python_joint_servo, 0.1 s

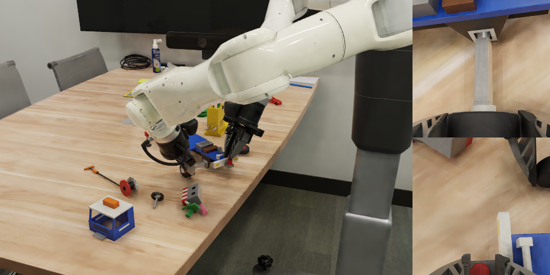R joints 1 -72 -33 -109 113 18 -35, 341 94 70, 28 42 -86, 82 -57 -1, 12. L joints 20 -51 7 -61 -16 -23 -59, 460 131 30, -11 -51 -85, -82 54 -21, 46. Camera 47 1043 529, 33 -86 -38, -93 -36 -1
right.servo_j([0.023, -1.264, -0.570, -1.904, 1.971, 0.322, -0.605])
right.gripper.move(0.012)
left.servo_j([0.345, -0.895, 0.120, -1.072, -0.286, -0.408, -1.037])
left.gripper.move(0.046)

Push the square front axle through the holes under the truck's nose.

right.gripper.move(0.000)
left.servo_j([0.348, -0.893, 0.121, -1.092, -0.284, -0.392, -1.028])
left.gripper.move(0.034)
